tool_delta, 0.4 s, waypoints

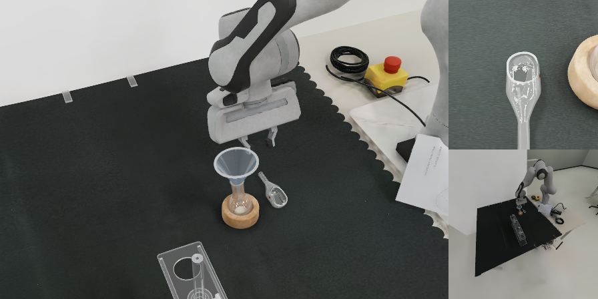R 76 872 930, 18 90 -39, -91 1 -42, 33. Camera 958, 0 69 72, 100 0 0

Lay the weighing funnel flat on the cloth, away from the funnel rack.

R495499575500499500503
